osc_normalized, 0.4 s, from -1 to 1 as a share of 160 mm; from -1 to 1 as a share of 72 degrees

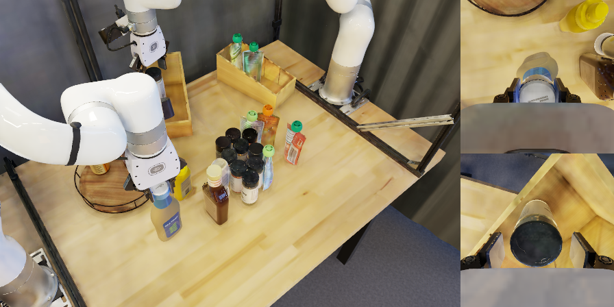R 361 -37 129, 0 0 -100, 26 -97 0, 74. L -74 204 195, 1 1 -100, -17 -99 -1, 40. Camera -526 371 890, 49 -40 -78, -63 -77 0

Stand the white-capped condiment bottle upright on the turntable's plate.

[-0.108, 0.006, 0.307, 0.000, -0.007, 0.002, -0.69, 0.034, 0.051, 0.269, 0.001, -0.001, -0.001, 0.44]
